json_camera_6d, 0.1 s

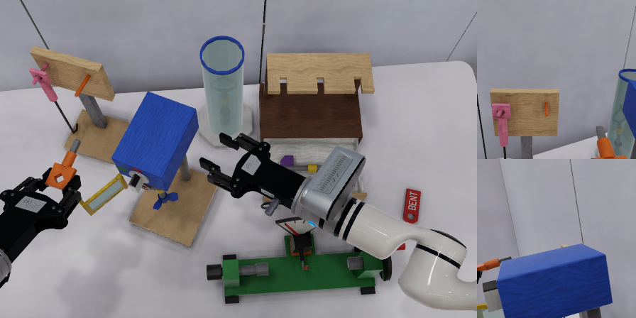R -28 -8 751, -84 -42 35, 54 -71 45, 44. L -240 32 691, 33 -58 74, 94 26 -21, 32. Camera 914, 0 -39 -92
{"right": {"position": [-0.028, -0.008, 0.751], "rotation": [-0.063, -0.564, -0.824, 0.542, -0.712, 0.446], "gripper": 0.044}, "left": {"position": [-0.240, 0.032, 0.691], "rotation": [0.067, -0.771, -0.634, 0.943, 0.257, -0.212], "gripper": 0.032}}

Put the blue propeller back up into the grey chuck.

{"right": {"position": [-0.010, -0.021, 0.736], "rotation": [0.023, -0.555, -0.832, 0.589, -0.665, 0.459], "gripper": 0.045}, "left": {"position": [-0.259, -0.001, 0.693], "rotation": [0.086, -0.823, -0.561, 0.941, 0.252, -0.225], "gripper": 0.021}}
